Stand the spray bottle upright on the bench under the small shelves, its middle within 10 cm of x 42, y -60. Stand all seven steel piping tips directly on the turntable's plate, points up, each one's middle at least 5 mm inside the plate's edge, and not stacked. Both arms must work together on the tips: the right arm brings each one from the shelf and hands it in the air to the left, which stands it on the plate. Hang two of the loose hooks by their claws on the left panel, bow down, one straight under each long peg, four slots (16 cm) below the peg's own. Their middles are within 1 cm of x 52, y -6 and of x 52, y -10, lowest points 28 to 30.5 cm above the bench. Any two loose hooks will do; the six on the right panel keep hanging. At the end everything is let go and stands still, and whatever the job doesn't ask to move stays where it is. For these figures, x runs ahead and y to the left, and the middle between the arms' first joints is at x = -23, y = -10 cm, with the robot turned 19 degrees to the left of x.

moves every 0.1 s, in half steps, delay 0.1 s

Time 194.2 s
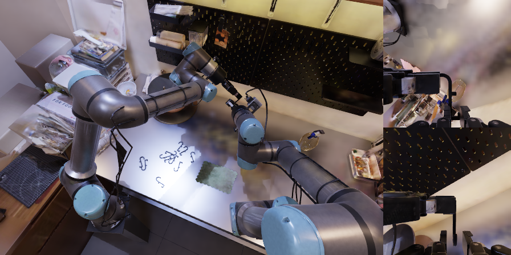C556 R553696414500555583574556463023 L560693423574557464500554584015

R500504510
R500504508
R502504508
R502504508
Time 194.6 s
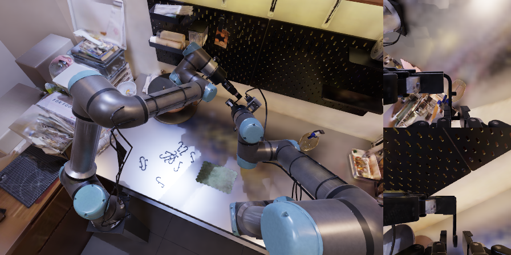C556 R553697415500555583574556463023 L560693423574557464500554584015

R502504508
R500504508
R500504508
R500504508
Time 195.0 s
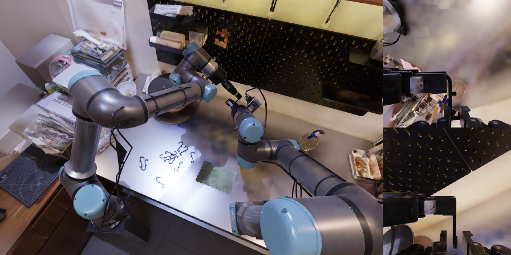C556 R553697416500555583574556463023 L560693423574557464500554584015

R499504506
R501502506
R501500504500498500477
R500500502500498500477
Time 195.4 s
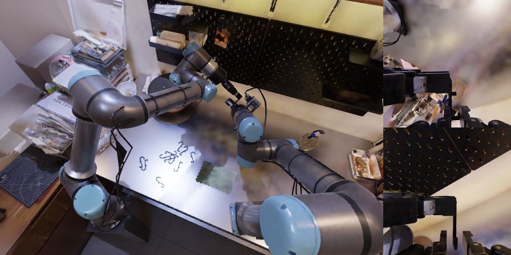C556 R553698416500555583574556463023 L560693423574557464500554584015

R500500502500498500477
hold
R500500500500500500493
R500500500500500500495
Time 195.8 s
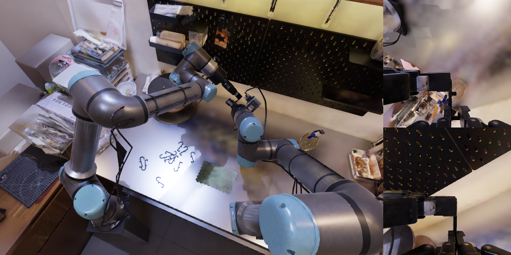C556 R553698417499555583574556464004 L560693423574557464500554584015

R502500500500500500495
R502500500500500500495
hold
hold
hold
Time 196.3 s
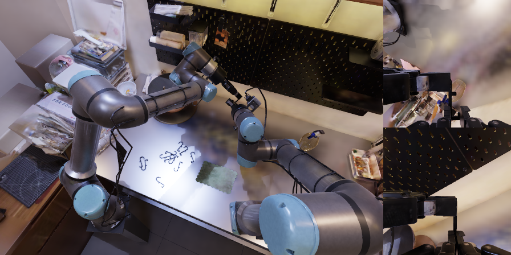C556 R553698417498555583574556464004 L560693423574557464500554584015

L500500498500500500514
L500500498500500500512
L500500498500500500512
L500500498500500500512
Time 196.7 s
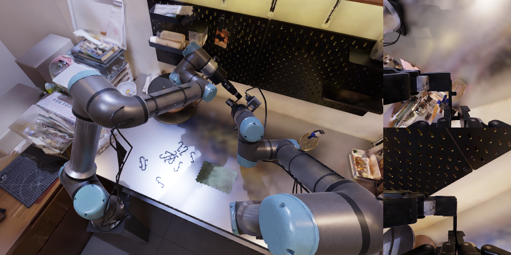C556 R553698417498555583574556464004 L560693423574557464500554584016

L474472511500500500510
L446444525
L416420531
L397400535
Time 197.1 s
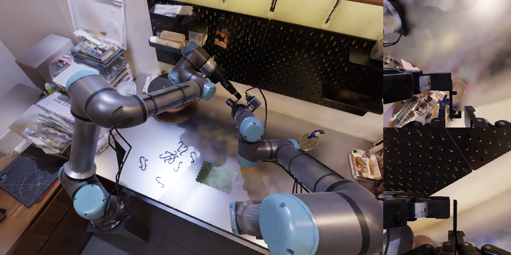C556 R553698417499555583574556464004 L557691424574557464500554584027

L384394531
L377390529
L373390527
L373388525
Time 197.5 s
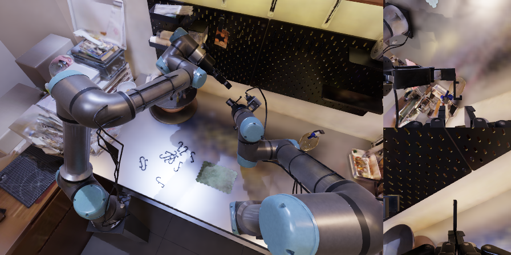C556 R554698417499555583574556464004 L544679428574557464500554584027

L373388525
L372388523
L370388524
L370388524
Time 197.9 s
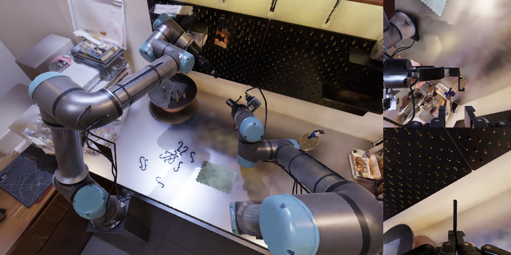C556 R553698416499555583574556464004 L529665431574557464500554584027

L402414518
L433442511
L462466505
L480482504
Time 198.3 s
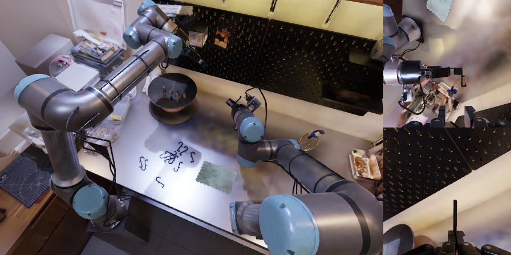C556 R553698416499555583574556464004 L517655433574557464500554584027

L490490502
L496494501
hold
hold
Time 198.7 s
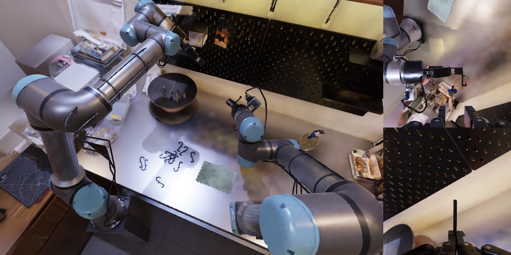C556 R553698416499555583574556464004 L515653434574557464500554584027

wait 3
R503494514501500496495
R510476551505500483495
R521456606509500464495
R527440664515502444495
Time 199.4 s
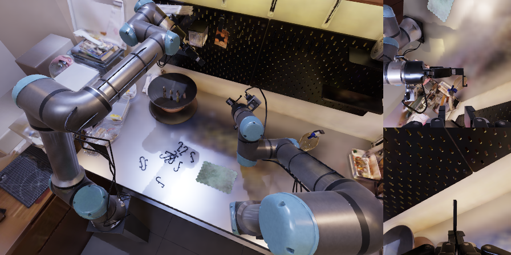C556 R554697419500555584576555464004 L515653434574557464500554584027

R530432710518502425495
R525436740520506414495
R516452746519508411495
R507472727515510413495
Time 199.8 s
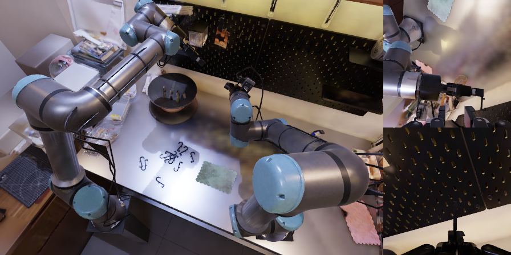C556 R558689441515546587588534467004 L515653434574557464500554584027

R498492692511512424495
R494504642507510442495
R494508591505508462495
R494508552502506477495
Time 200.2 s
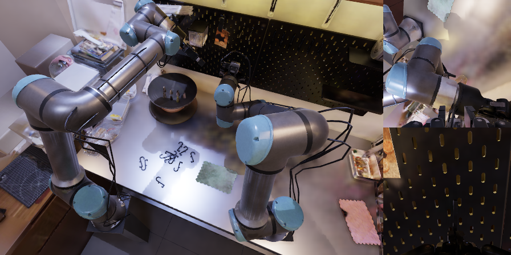C556 R558686466532534589593507464004 L515653434574557464500554584027

R495506527500504490495
R496504513
R497502507
hold
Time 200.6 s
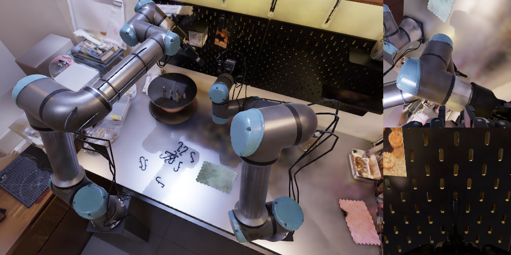C556 R558687470536531588593501462004 L515653434574557464500554584027

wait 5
R502498500
R504498499
R504496501
R506496501
R507494503
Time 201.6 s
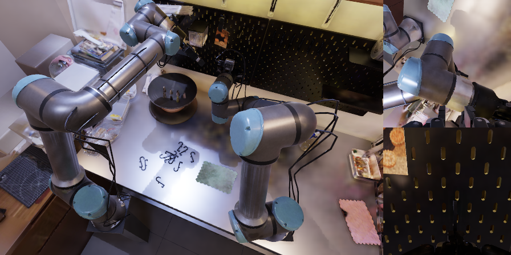C556 R558687471536532588593500462004 L515653434574557464500554584027

R507492503
R507490503
R507488503
R507488503
R509488502
R509488504
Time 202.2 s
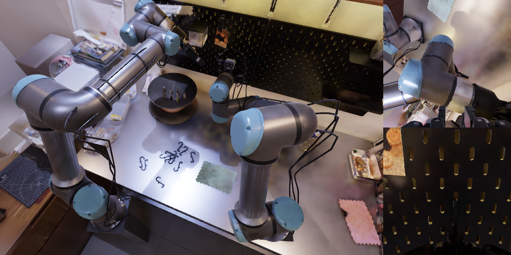C556 R558687471536532588593500462004 L515653434574557464500554584027

R509488504
R507488503
R504490501
R502490502
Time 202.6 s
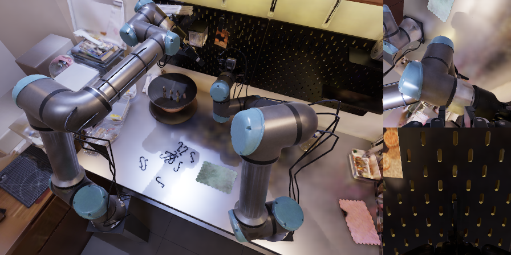C556 R559687472536532588593500462004 L515653434574557464500554584027

R502492500
R502492502
R505494503
R505496505
R504498507
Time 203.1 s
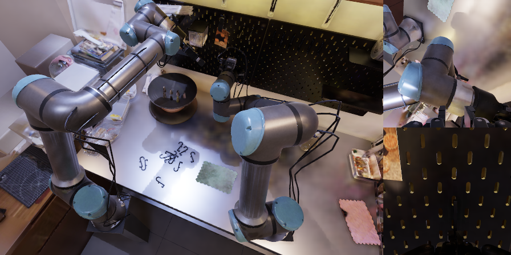C556 R559686472536532588592500462004 L515653434574557464500554584027

R504500507
R501502506
R501504506
R501508506
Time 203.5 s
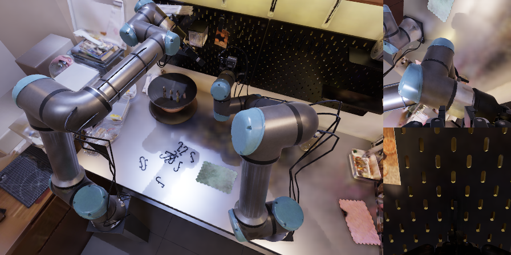C556 R560685473536531588592501462004 L515653434574557464500554584027

R502508508
R504510507
R504508507
R503508505
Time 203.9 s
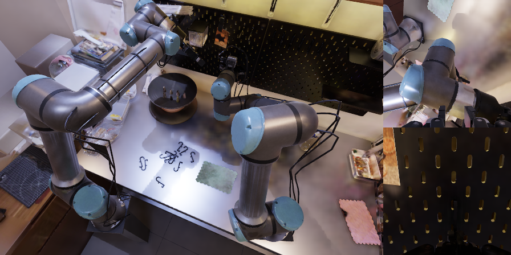C556 R560685473536531588592501462004 L515653434574557464500554584027

R501506504
R500500500
hold
R500500498
R499500496
R499500496
R499500496
R499500494
R496500493
R496500493498500500495
R496500491
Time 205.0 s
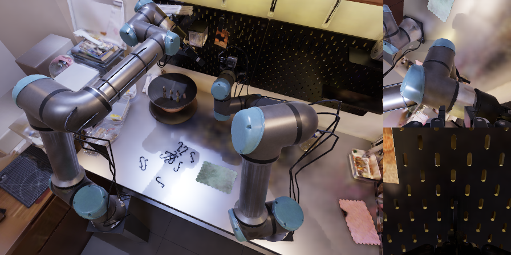C556 R560685473536532588592500462004 L515653434574557464500554584027

R497500495
R497500495
R497500495496500501495
R496500493
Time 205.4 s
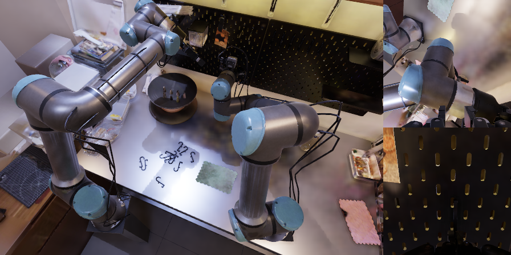C556 R560685472536532588592500462004 L515653434574557464500554584027

R496500493
R497500495
R497500496
hold
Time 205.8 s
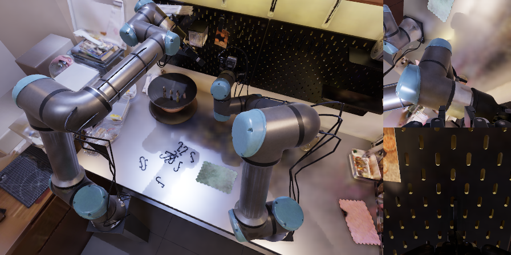C556 R560685472536533587592500462004 L515653434574557464500554584027

R498502502
R501502504
R501502506
R502502508
R504502509
R504504507
R504506509
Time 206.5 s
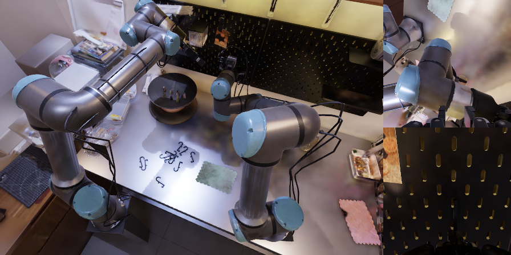C556 R560685472536533587592500462004 L515653434574557464500554584027

R504508509
R504508509
R504508511
R504508511
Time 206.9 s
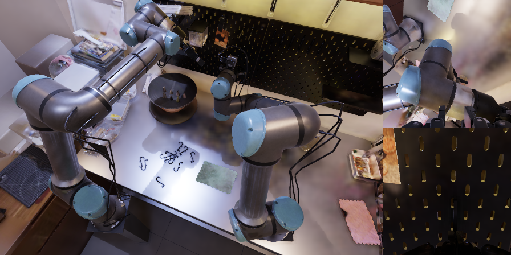C556 R560685472536533587592500462004 L515653434574557464500554584027

R504506509
R504506507
R503506505
R501506506
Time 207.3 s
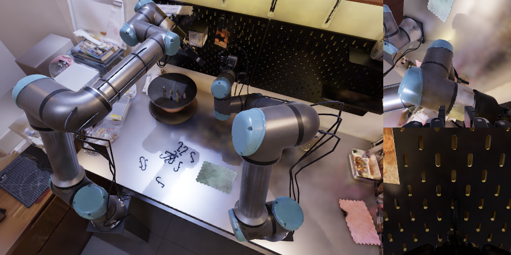C556 R560685473536533587592500462004 L515653434574557464500554584027

R501506504
R501504504
R500504502
hold
hold
